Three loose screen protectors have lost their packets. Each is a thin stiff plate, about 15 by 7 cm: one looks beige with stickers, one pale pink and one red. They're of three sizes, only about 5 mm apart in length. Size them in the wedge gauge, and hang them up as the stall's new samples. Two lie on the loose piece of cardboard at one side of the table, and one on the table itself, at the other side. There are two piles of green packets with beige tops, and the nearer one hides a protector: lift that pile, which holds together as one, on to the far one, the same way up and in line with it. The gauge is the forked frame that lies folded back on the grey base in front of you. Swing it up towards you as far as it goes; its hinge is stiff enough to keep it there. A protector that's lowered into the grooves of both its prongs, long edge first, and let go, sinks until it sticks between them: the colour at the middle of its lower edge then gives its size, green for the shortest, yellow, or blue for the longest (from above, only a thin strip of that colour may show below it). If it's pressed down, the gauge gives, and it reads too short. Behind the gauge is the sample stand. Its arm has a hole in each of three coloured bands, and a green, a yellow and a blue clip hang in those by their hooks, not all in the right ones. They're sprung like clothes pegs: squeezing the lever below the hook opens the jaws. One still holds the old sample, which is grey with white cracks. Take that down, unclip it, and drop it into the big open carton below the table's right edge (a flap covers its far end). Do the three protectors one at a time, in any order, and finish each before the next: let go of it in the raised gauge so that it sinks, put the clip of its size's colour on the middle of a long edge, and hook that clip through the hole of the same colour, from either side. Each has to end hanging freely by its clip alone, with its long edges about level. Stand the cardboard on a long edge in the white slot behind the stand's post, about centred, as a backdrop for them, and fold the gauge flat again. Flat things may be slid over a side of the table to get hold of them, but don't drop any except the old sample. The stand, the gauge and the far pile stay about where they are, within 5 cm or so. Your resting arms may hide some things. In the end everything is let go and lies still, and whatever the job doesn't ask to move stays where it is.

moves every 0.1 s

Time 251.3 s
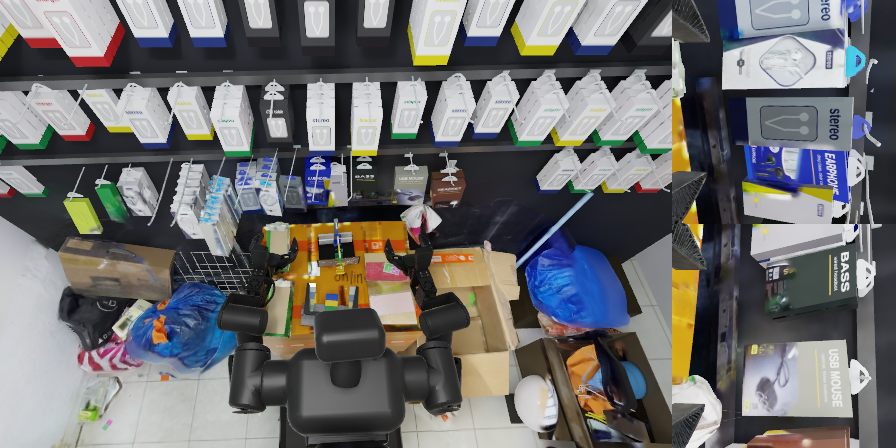C561 R562774396484528595599503516108e580801272 L456773396519526595598496481109e440802275

R496503491496497498500 L498508487495499501500
R491506482492494496500 L497516474490498501500
R491501480492494495500 L496515469489497501500
R495497489496497497500 L497507482493498501500
R500499490495498496500e537487520 L493512481491497502500e456490506
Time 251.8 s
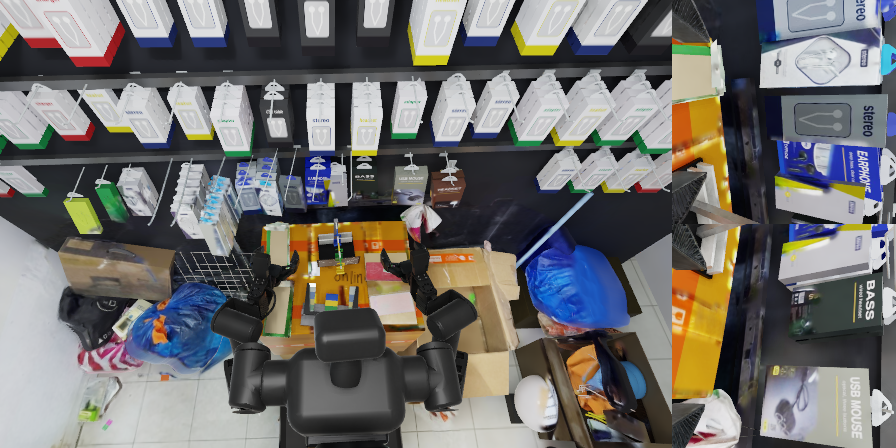C561 R557777388478539589597500524108e585799279 L457779385517538591599496483109e437802274

R496505484491495496500e550479521 L489517474487496502500e448486504
R495506479489494494500e556473522 L488521464484496502500e444483495
R499504484491495496500e548475514 L488516468487496502500e449482491
R497506481490494495500e553468510 L487520463485496502500e446477481
R495508481490494494500 L489525461484496502500e448474475
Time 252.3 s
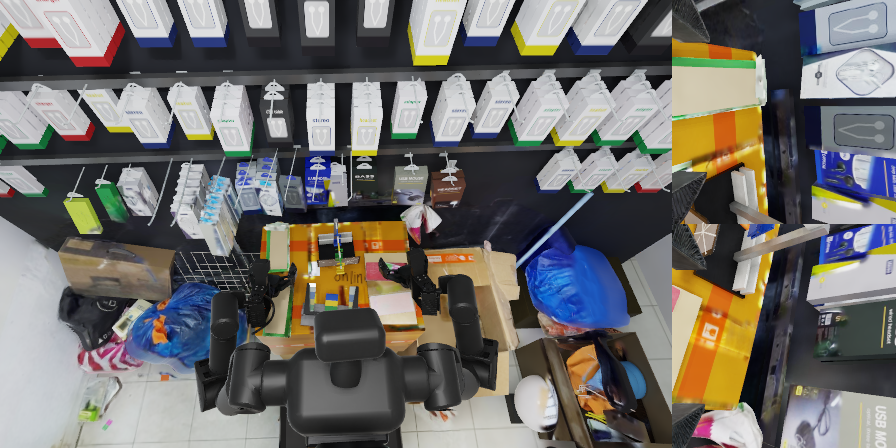C561 R554779381473552581595499532108e605789285 L454784375512552585599496489109e419796272

R491509479490493494500 L494526466486497502500
R494506488494496496500e532470503 L499516479492499501500
R494506488494496496500e530468504 L500515479492499501500e475480483
R492508480492494495500 L500517472490498502500e470474479
R491508479491493494500 L501522466489499503500
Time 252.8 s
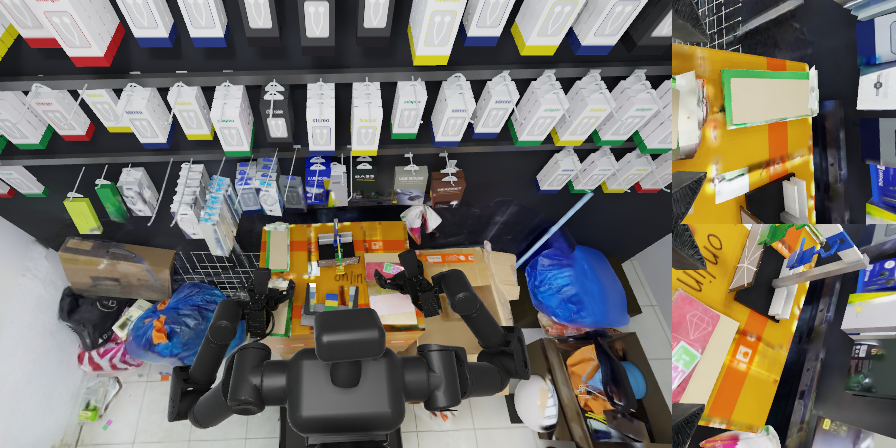C561 R549783371469566568591498542108e622772288 L451795359505568573600499494109e403784262

R494505488494496496500e516474510 L502515478493500501500
R494504488494496496500e515472511 L501514478493499500500e484481486
R492506483492495496500 L500516475492498501500e480476484
R493505484493495496500 L501517473491499502500
R494504488494495496500 L502514477493499501500
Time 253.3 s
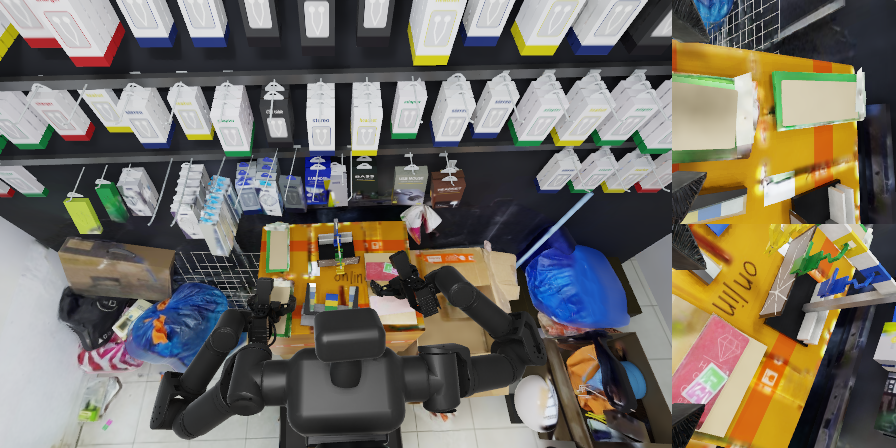C561 R545785364469576557587499549108e628761294 L451801349502577564600500496109e397777256

R497502493497497498500e507480506 L502508487496499500500e489484493
R497502493497498498500e507480506 L501504495e485482498
R497503490496497497500 L500502498
R495503490496497497500
R497502493497498498500
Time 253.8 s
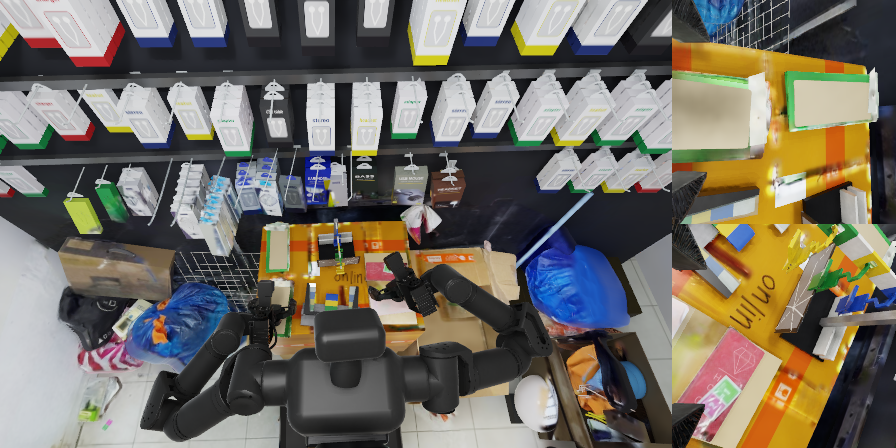C561 R543787359469581550584499554108e630754298 L451803346502579562600500497109e393773255

R496502494497497499500e502487507 Le490487501
R497502494497498498500e503485507 Le488484501
R499501495497499497500 L500501498
R497502494497498498500
R497501497
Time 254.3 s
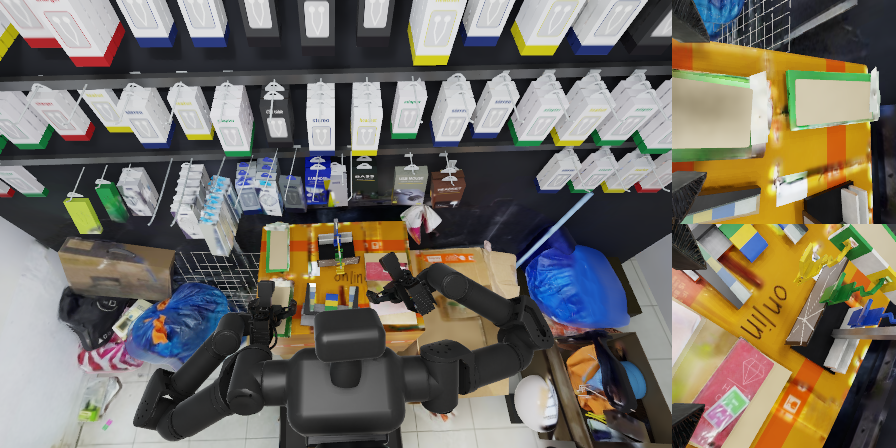C561 R541788355470585544582500557108e630750301 L452804345502579562600500497109e390769255

R498500498e502493501 Le494492501
Re503492499 Le494492501
hold
hold
hold
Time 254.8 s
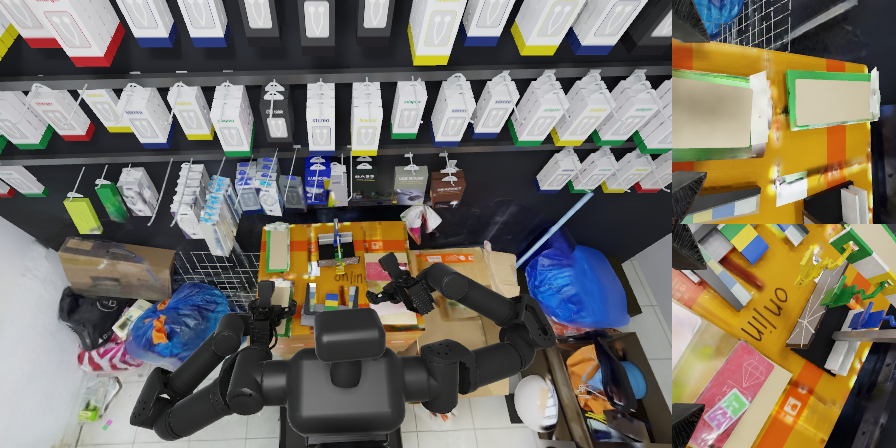C561 R541788355469585543582500557108e630749302 L452804345502579562600500497109e389767255

hold
R494506500495505501460 L502508499500501500500
R488511500490511502460 L505517499
R484514498487512503460 L505523495
R483514498488512503464e490502516 L504524494
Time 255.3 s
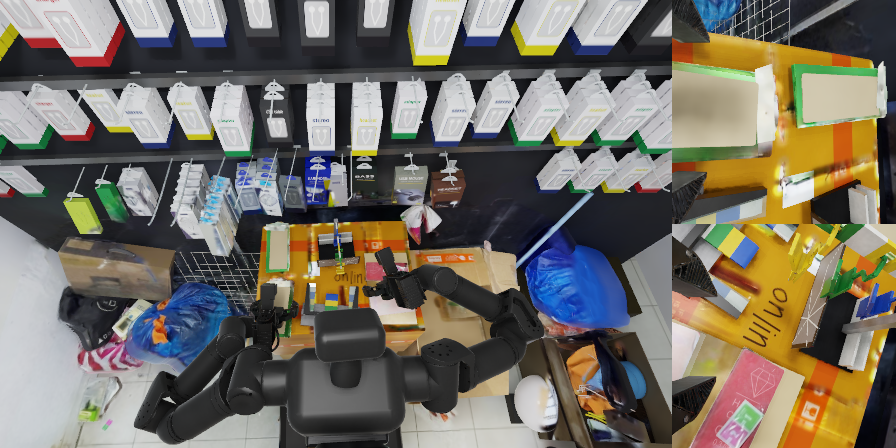C561 R536792355472589536590510543068e626753307 L453810345502578563600500496109e392769252

R484513499488513503480e491498516 L502525494
R486513499488513502489 L501525493
R485513499488512502500 L501515494499501500460
R483514498488512502500e488503514 L501506496499501500460
R485512498489512502500e491498513 L500501499499500500460
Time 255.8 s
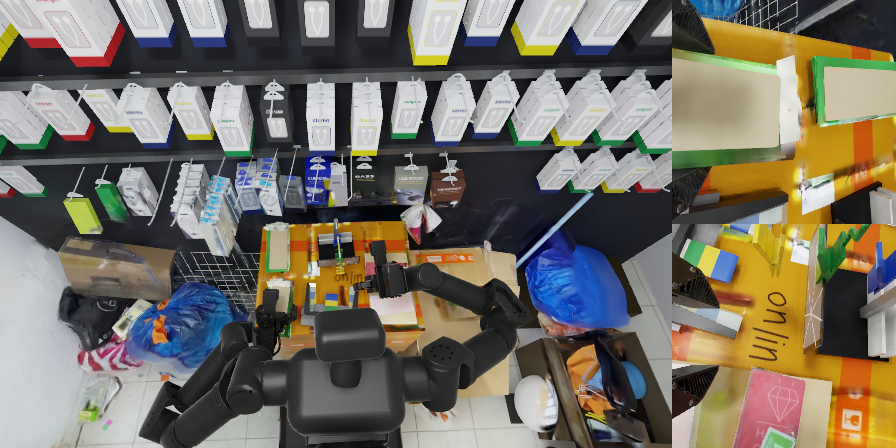C561 R529798355475594524596521520053e621755314 L453817344503578562600500495095e395771247

R489510499491510501500 L500501500500500500460
R491508499493507501500 L500501500500500500460
R494505499496504501500e499492506 L500501499500500500460
R495505499496503501500e501487506
R497504500496504500500
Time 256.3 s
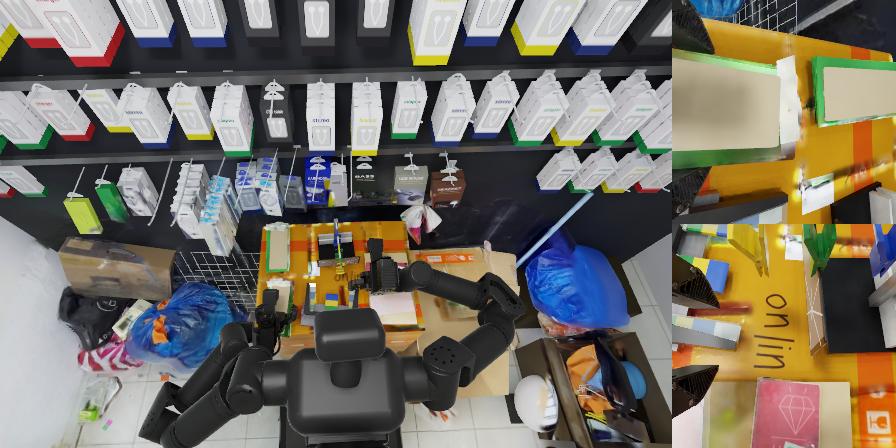C561 R525802355475595516597525505053e619752318 L453817344503578562600500495095e395771247

R495505500496505500500
R494505499496505501500
R494506498495505501500e499489507
R496505498496503501500e501484507
R501501502
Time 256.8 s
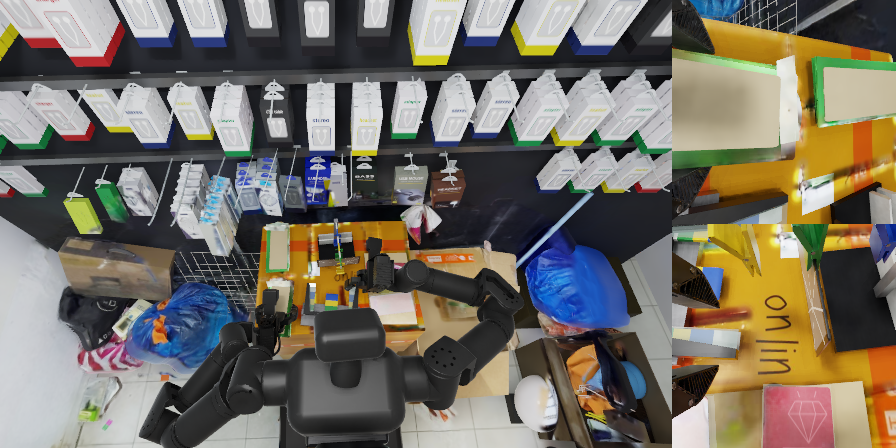C561 R522804355474596512596527496053e618750320 L453817344503578562600500495095e395771247

hold
hold
hold
R499506500 L500491500
R497511501 L500481500
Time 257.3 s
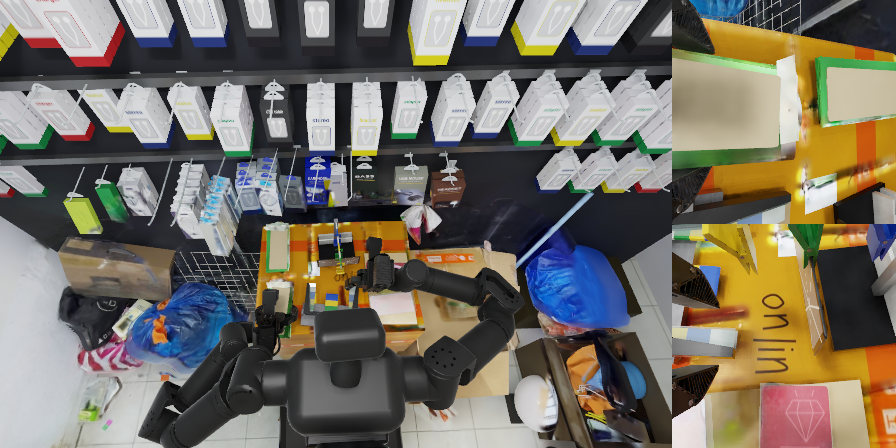C561 R522805355474596513596527496053e618750321 L453816342503580560600500495095e394770248

R496514500 L499471506
R496515500e497496504 L498467510
R497515500e498494505 L496475524502498500490
R499513502 L495485535502498500490
R498511502 L493492541502498501490
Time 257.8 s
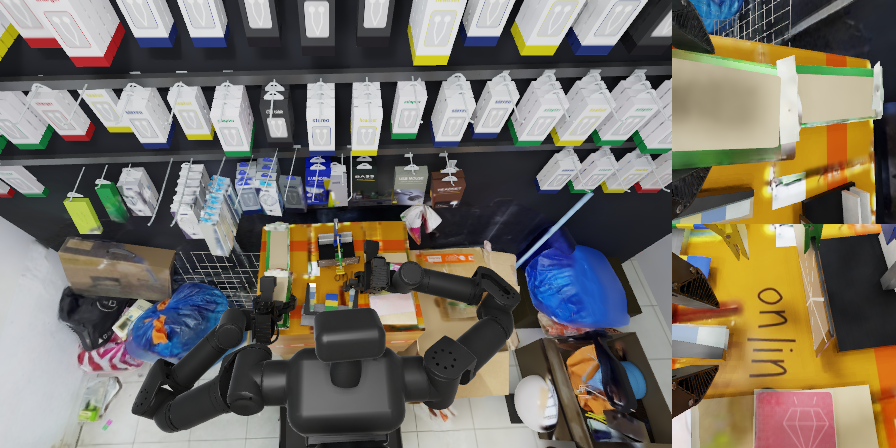C561 R520812356474596512596527496053e617749322 L452806351502580560600500497095e388767262

R497510501 L494494540502498501490e487487541
R498510500 L493495541502498500490e490487538
R498507499e498494504 L495496527
R499503499499500499477e499491505 L495495527502498500490
R501500501500500499477 L495496533501498500490
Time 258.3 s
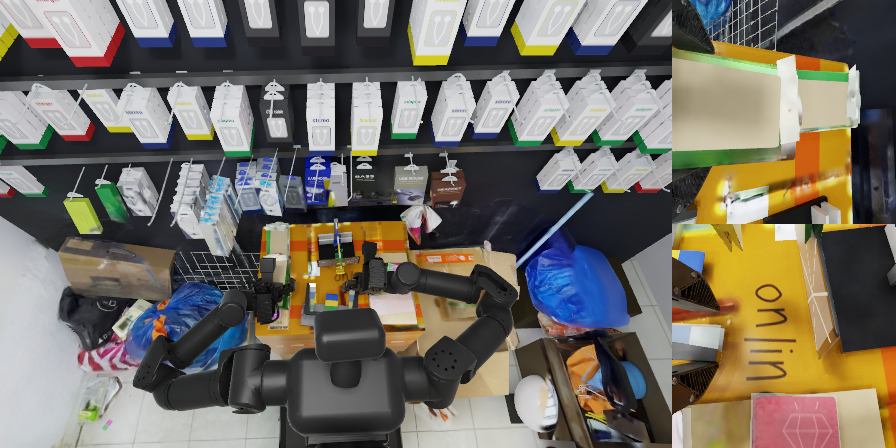C561 R519815356475596512596526495042e616748323 L450807366500580560600500500095e386765277

R500500500500500500483 L493494541502497500490e503499533
R500500499500500500493 L496494529502498500490e499493523
R500500500500500500495 L495494528502498501490
R500500500500500500495e500493502 L495495533
R500500499500500500495e501491503 L494494540502497500490
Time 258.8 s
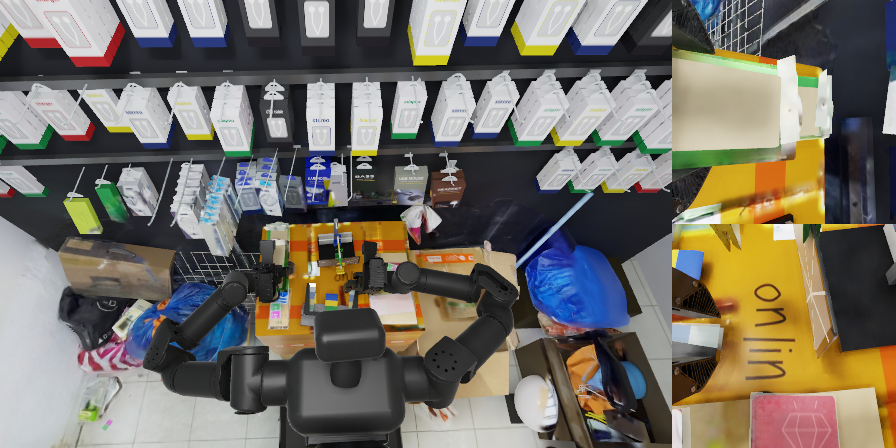C561 R520815356475596512596526495035e616747324 L448806381498580561600501503095e389766290

R500500500500500500505 L496494528
L496494528e502493520
L495495531501498500490e502492523
L492493532501497500490
L496493527
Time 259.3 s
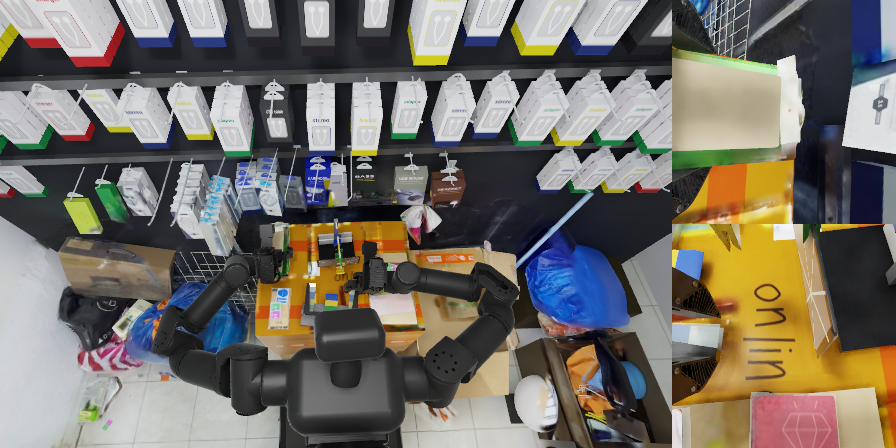C561 R520815356475596512596526495035e616746324 L447806395496580560600500506095e393766299

L498494518
Re500493502 L498497514502498500490
Re500492503 L498501513
L499501512e499494506
L498499511e497492506
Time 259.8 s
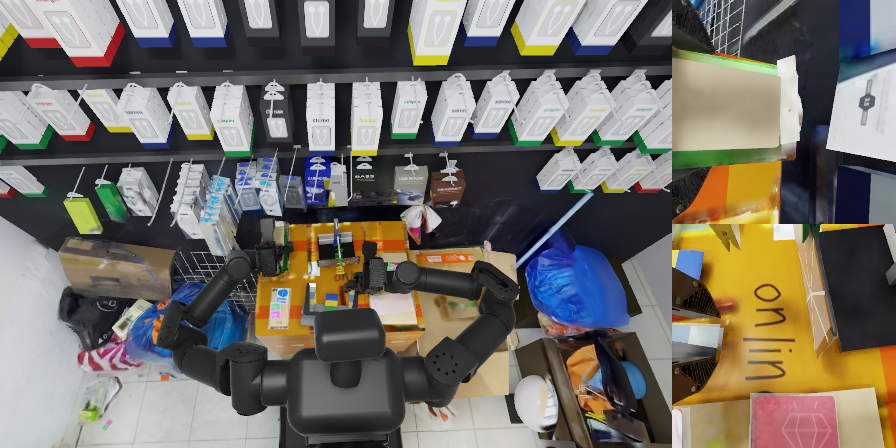C561 R519815356474596512596526495035e616744325 L447808400496580560600500506095e394766303

L496497509
L497499506
L499501504
L500503503
L500503503
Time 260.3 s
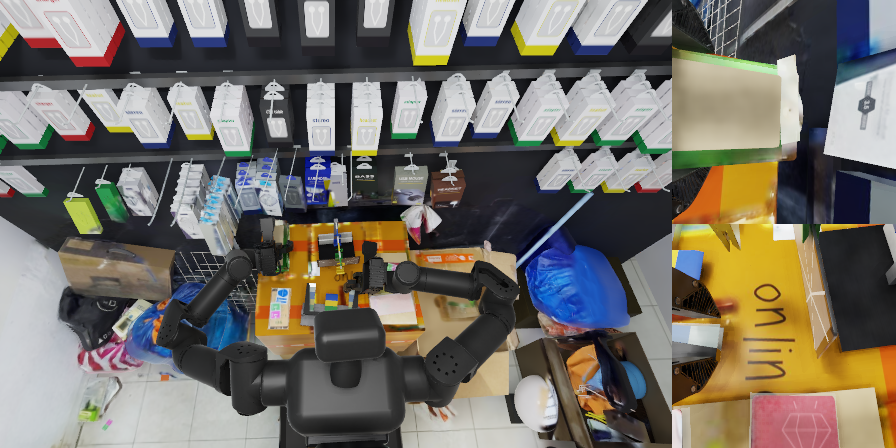C561 R519815356475596512596526495035e616744325 L446809402495579561600501507096e394766304

Re500495502
Re500495502 Le498496500
Le497496500
hold
hold
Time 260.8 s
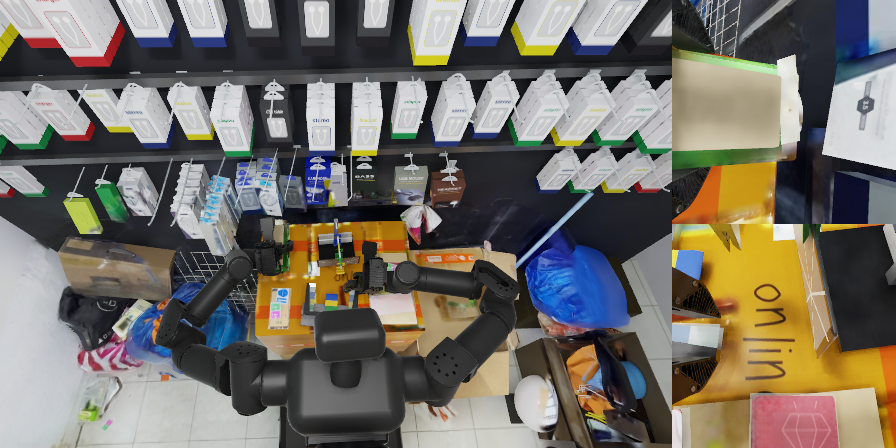C561 R519815356475596512596526495035e616743325 L446810402495579562600500507096e394765304

hold
R500494499506500500500 L500500500500500500514
R500487499512500499500 L500500500500500500513
R500484498515500499500 L500500500500500499511
R499484497515499500500 L499498501500499499506
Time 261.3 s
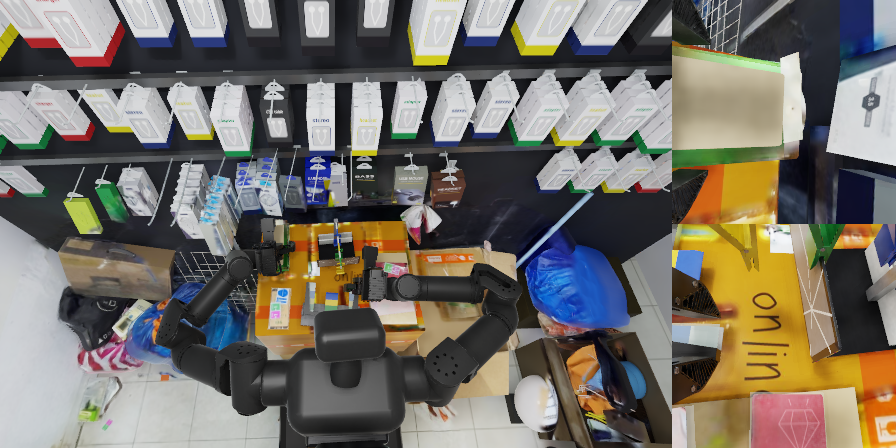C561 R520810356476593528597525500035e617743324 L446810402496579561600500507107e394765304

R499485495514499500500 L498498501
R499485494514500500500 L498497502
R499492495508500500500 L499483497
R499498496 L499469491
R499500498e499492503 L498461491e487479498
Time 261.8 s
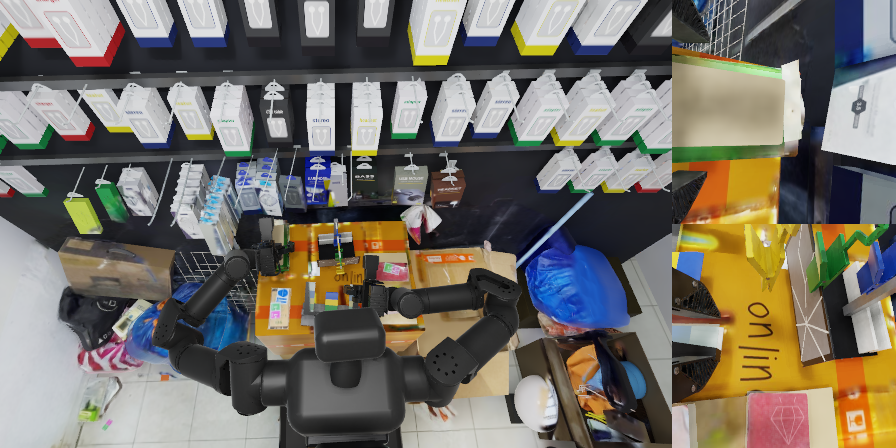C561 R520805356477588542597524503035e618744322 L446806399496580560600500507108e393763303

R499501498e499491504 L498474495e490482499
R499501498499499500528 L501475493503503500460
R499500498499499500528 L505471487503506499460
R499499500500500500522 L503473491504505499460
R499500501500500500508 L506482492505509497460
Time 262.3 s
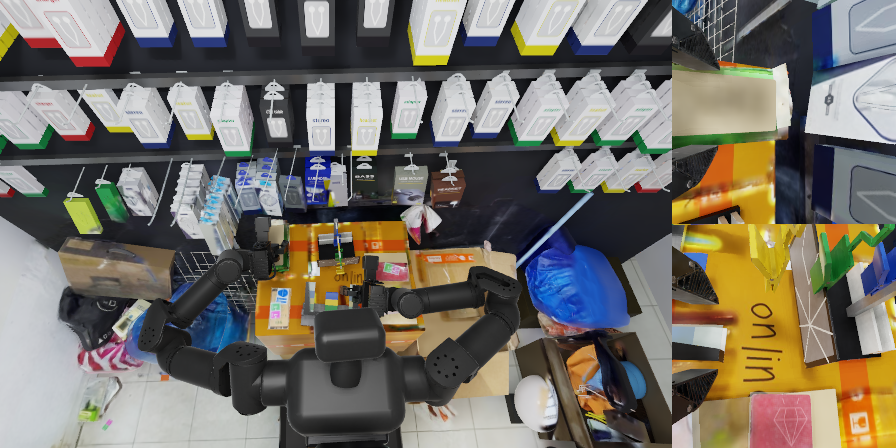C561 R519806355477588541597524504061e618741323 L449792393503577563600497499066e386754299

L512488489506515495460e483476476
R498499501500498507500 L510489488507516496468e482472472
R496499500499495514500e525490475 L511491487508517496481
R500500501498495515500e528490468 L512492487507517496493
R501500502499495515500 L511493487506516496500
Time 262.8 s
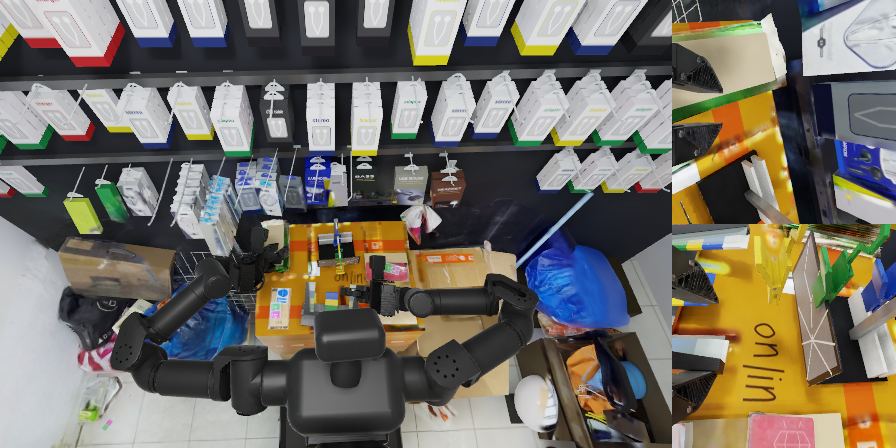C561 R517805354460583538591539511061e625739315 L455788387529569567595489470030e379742288

R501500503499496515500 L512493488507516496500
R502501503498496514500 L512494487507516496500
R501501503498495514500 L513495487506517496500
R500501503499495515500 L514497488506517496500
R500501502499495515500 L516498491507517495500
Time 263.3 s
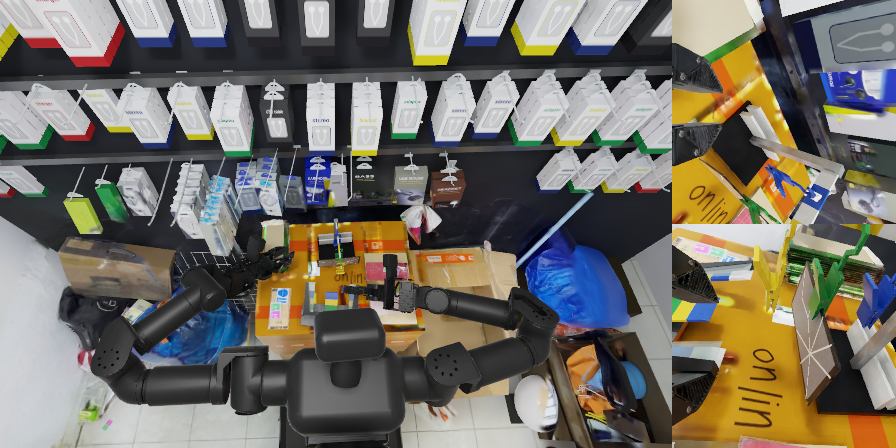C561 R515804355431566531572566520062e633736301 L464784381558555560577487437030e376726279

R500502500498495515500 L517498492506517495500
R499502501498495515500 L517499494506516495500
R499503501498495515500 L520497496507516495500
R501497498506496510500 L523500497506517495500
R503492494514498505500 L525499500507517494500
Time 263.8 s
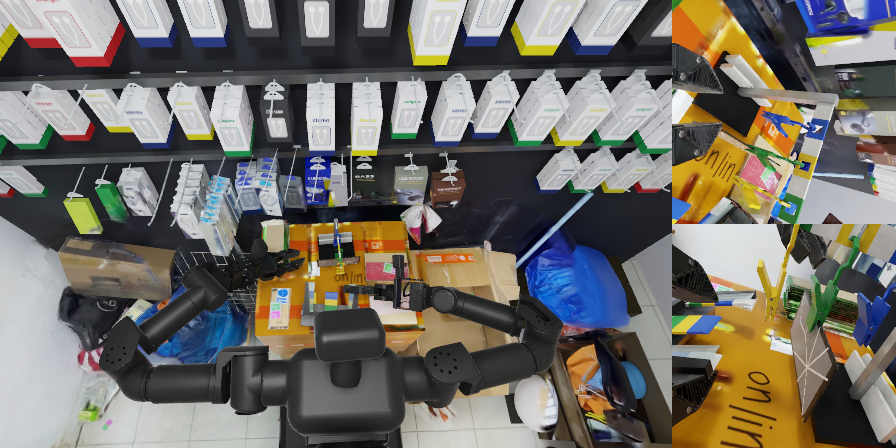C561 R514802355415546527553579531062e635737296 L475785376579544542551489415030e377735282

R501488489516498504500 L526499503507516494500
R500488487516497504500 L526499503507516494500
R499488486516497503500 L526498502507517494500
R499489486516498503500 L526498503508517493500
R499490485516497503500 L526498503508516493500
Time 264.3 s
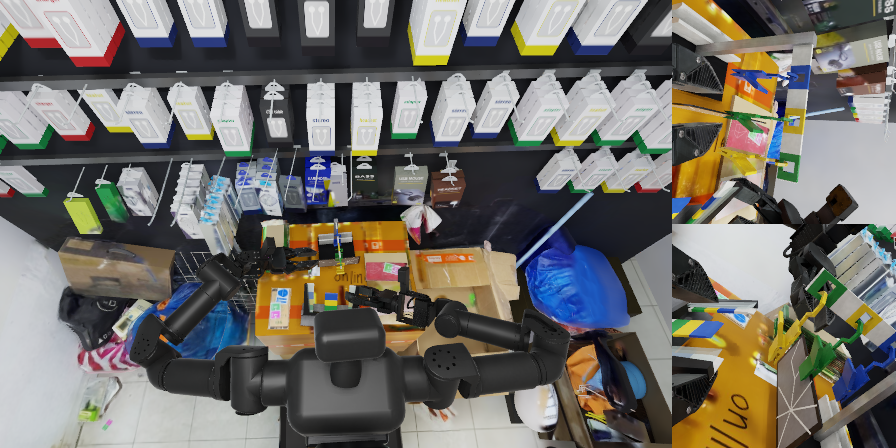C561 R514796351413534535549568555062e637736288 L487785376592532521524495403030e383755290

R499490484516497503500 L526500502507516494500
R498491483516497503500 L516498503504510497500e517523516
R498492483516497502500 L505497504502502499500e507510505
R499494482516496502500 L499495503
R500495483516497502500 L500498501
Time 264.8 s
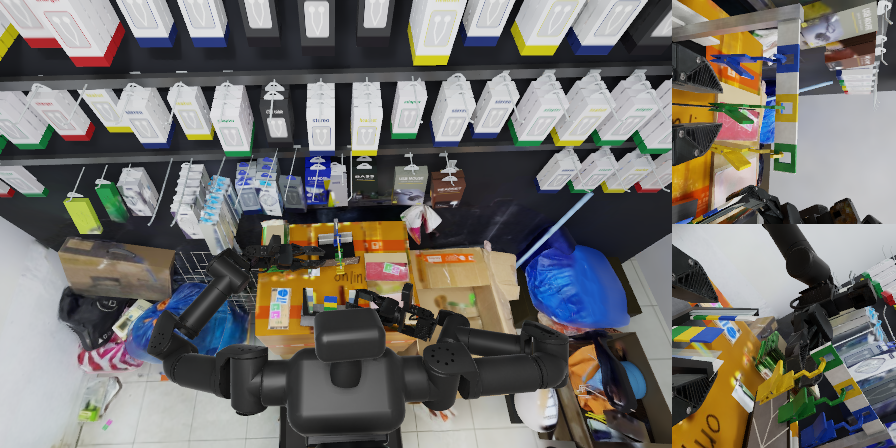C561 R514791344410519539543547577062e638737284 L494786376596526509510499401030e390765295

R499497483516497501500 L500497501
R499498483516498500500 L500497500
R499499485513498500500 L500497500
R499500486511499500500 L500497501
R499501492506500500500 L499497501
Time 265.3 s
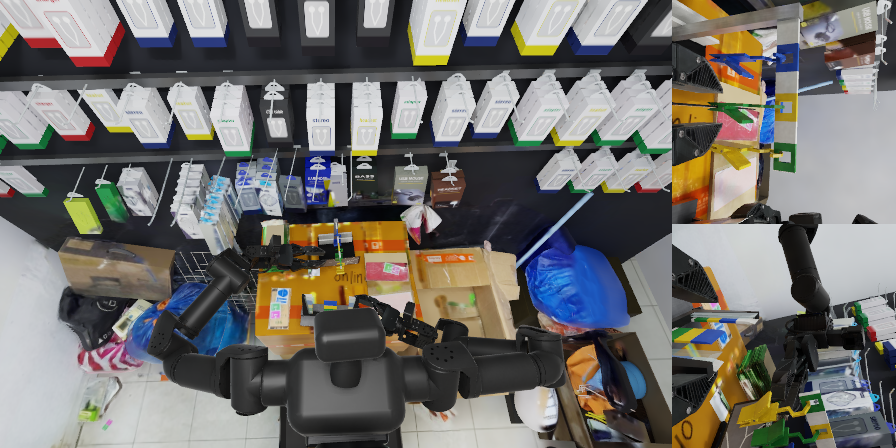C561 R514789337409509540541523588062e637740284 L494786376596526509510499401030e390765295

R499502496 L499497501
R499502498 L499498501
R499501498 L499498501
R501502503492499500500 L499497501
R503502509485499501500 L499497501
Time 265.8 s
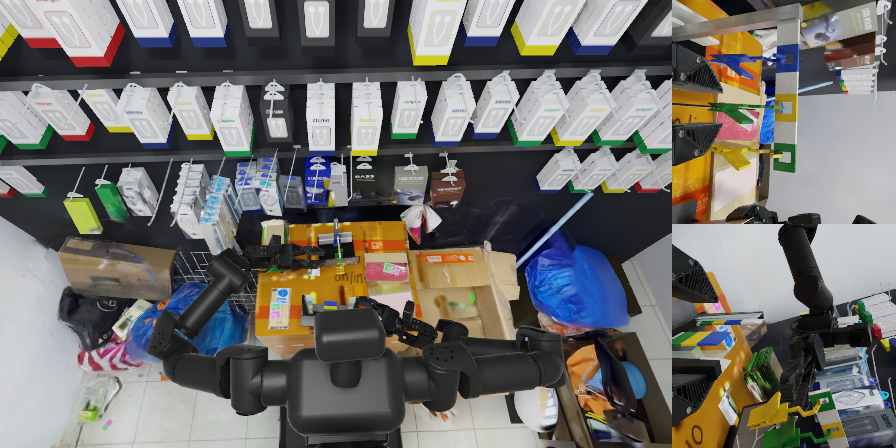C561 R513790336409511539540528587062e637740284 L494786376596526510510499401030e390765295

R511495510491500501500 L499498501
R517492505 L499498501
R522494502 L500497500
R523494501 L500497500
R523494501 L500497500
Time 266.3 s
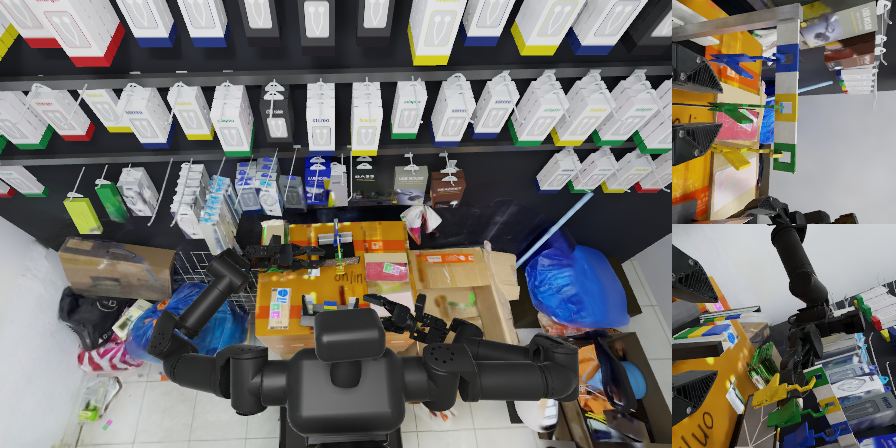C561 R523788337408513538539536585062e639732275 L494786376596526510510499401030e390765295

R524494501 L499498501
R521496508502497497464 L499498501
R519499515505493494464e500487499 L499498501
R513499523508489493473e500495510 L499497501
R509504524508486491489 L500497501
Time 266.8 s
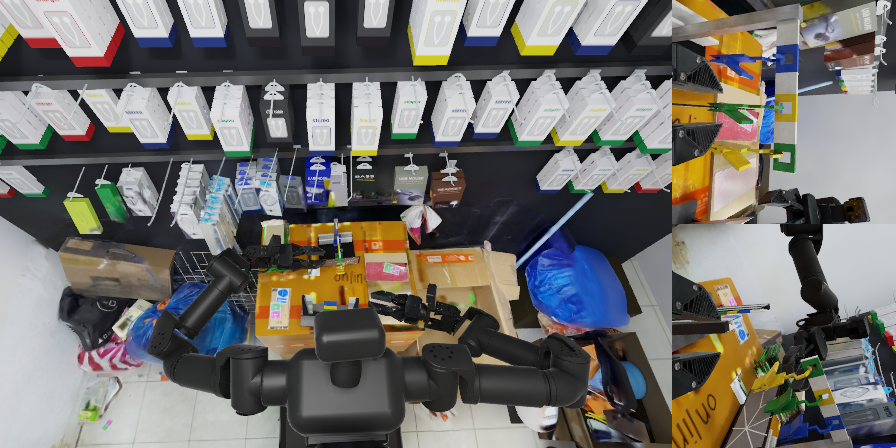C561 R531787341406517529533529590030e639726272 L494786376596526510510499401030e390765295

R506502527509486491500 L500498500
R506499530510486492500
R506500529510486492500
R506501529510486491500
R505500530509486491500
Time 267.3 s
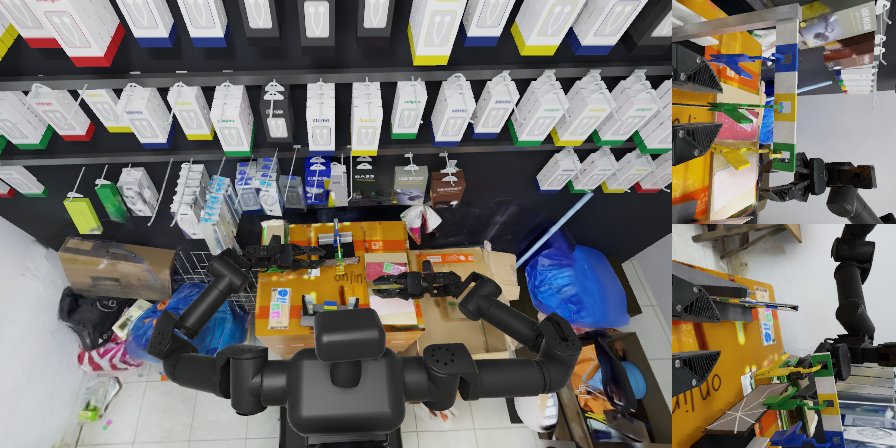C561 R535790354405532503507512599027e638732285 L494786376596526510510500401030e390765295

R505500532510486492500
R501500536508489493500
R497501538506492495500
R495499534505493496500
R495500529503496498500
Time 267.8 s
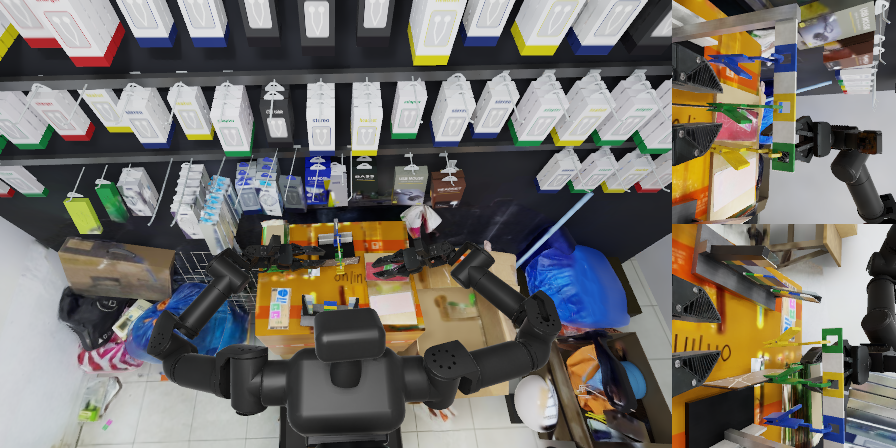C561 R535791369410542491491502600027e633739300 L494785376596526510510500401030e390765295

R494499524
R495500518
R496499514
R497499512
R497499510e496508505
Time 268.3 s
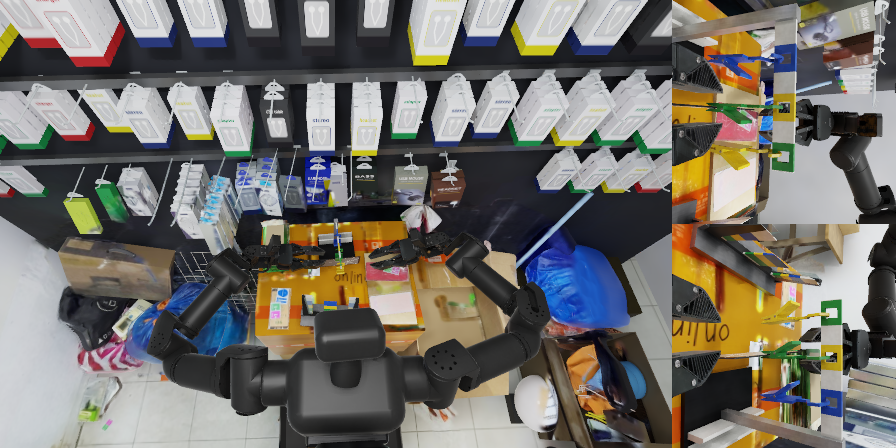C561 R533791377410542490490501599027e629741307 L494785376596526510510500401030e390764295

R497500509e496508504
R497500508
R498501507
R498500508
R499500505
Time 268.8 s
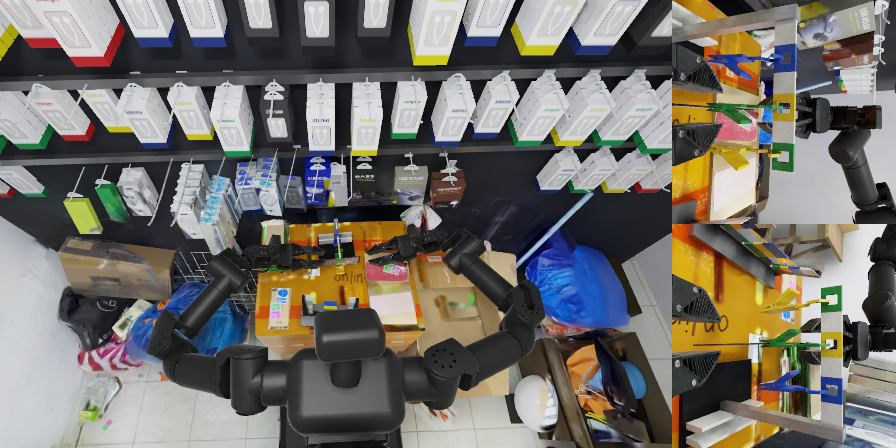C561 R532792380410542490490501599027e628744309 L494785376596526510510500401030e390764295

R500499503
hold
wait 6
R489506498
R477512497
R471515493
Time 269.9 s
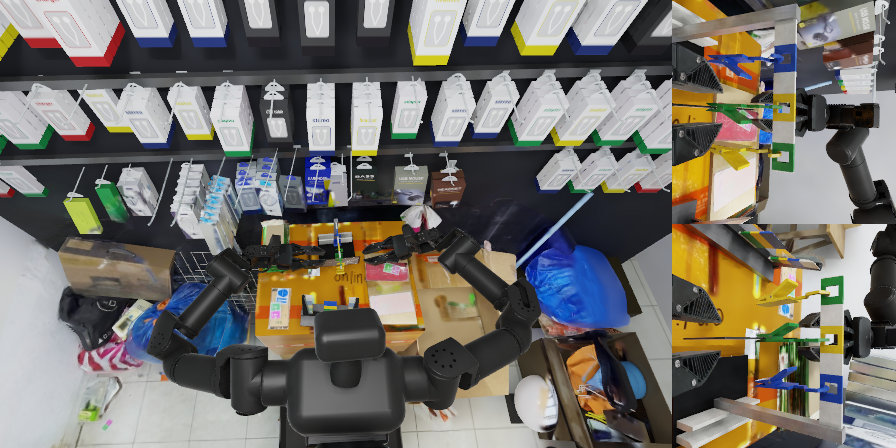C561 R528793382410542492491500600027e626745311 L494785376596526510510500401030e390764295

R472514492
R484508495499500500474 L510504502
R495504496500500500474 L521507504
R501503499500500499483 L526506502
R501502498 L523503502
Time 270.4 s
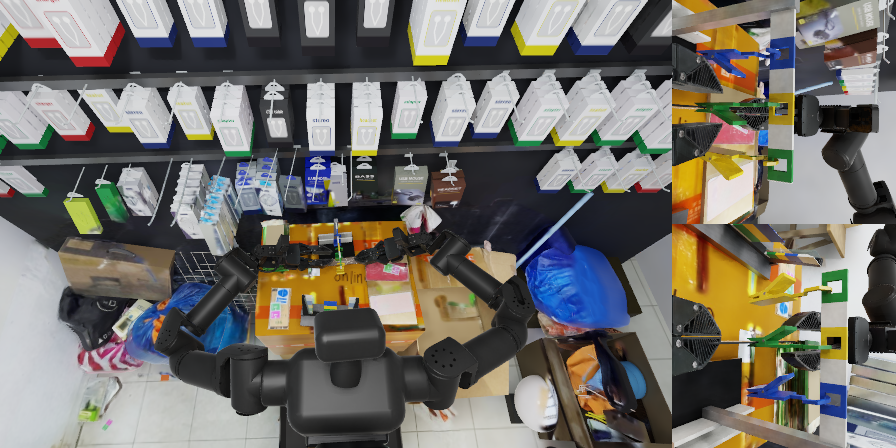C561 R521796380410542491490500600002e624747313 L501787377596526510510500401030e393768298

R500502499 L514501501
R500502497 L512500500
R501502496 L513501501
R501502496 L512500500
R500503497 L506495500
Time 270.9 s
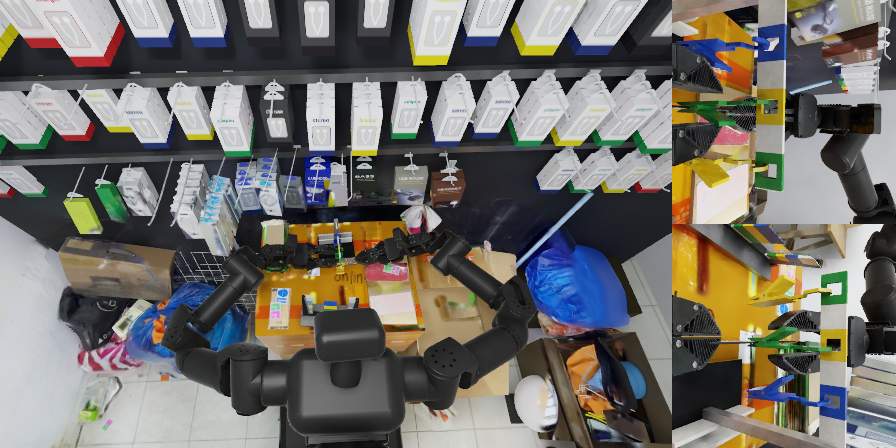C561 R521796380410543491490500600002e625747313 L507787378596526510510500401030e396770301

R500503498 L503493500
R500503498 L503491500
R500503498 L502491501
R500503498 L501493501
R500503498 L500496501
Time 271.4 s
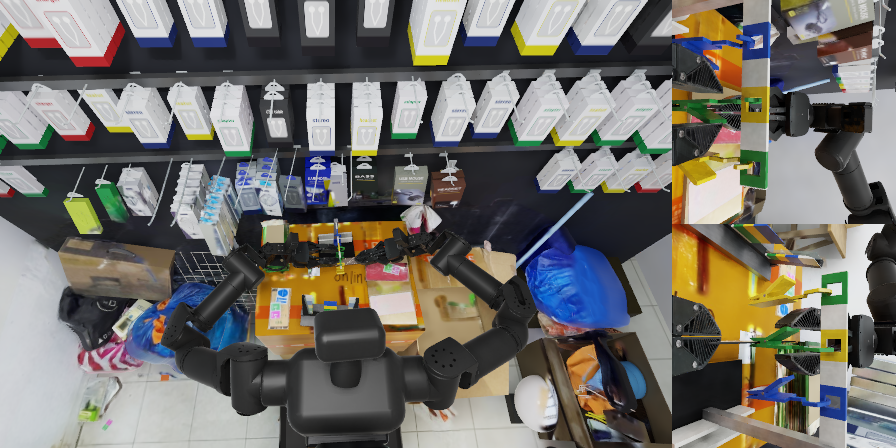C561 R521796380410543491490500600002e625747313 L508784377596526509510500400030e396769302

R500503498
R500502498 L500499500500500500489
L500499499500500500489
L499498500500500500473
L499497502500500500477
